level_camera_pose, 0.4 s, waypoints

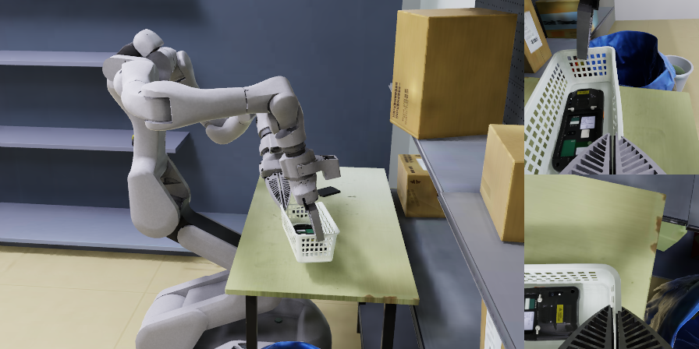R 149 676 1386, 28 96 2, 12 -2 -99, 3. L 63 675 1585, 14 59 -79, -99 7 -13, 2. Camera 813, 0 34 94, 100 0 0
R537669596528596502512498401003 L516669646514559421401507487002

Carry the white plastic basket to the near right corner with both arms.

R521674591528596502511499401000 L499674641516559421401507485001
